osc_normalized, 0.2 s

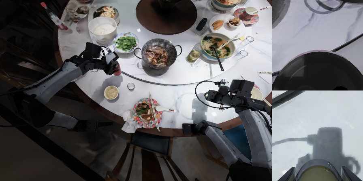R 211 -452 109, 41 -7 -91, -26 -97 -4, 45. L 392 168 156, 38 -51 -77, -78 -62 3, 57. Camera 42 1 718, 31 3 -95, 2 -100 -3

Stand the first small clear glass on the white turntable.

[0.153, 0.086, -0.005, -0.005, 0.010, -0.003, 0.18, 0.169, 0.081, -0.006, 0.002, -0.005, 0.082, -0.06]
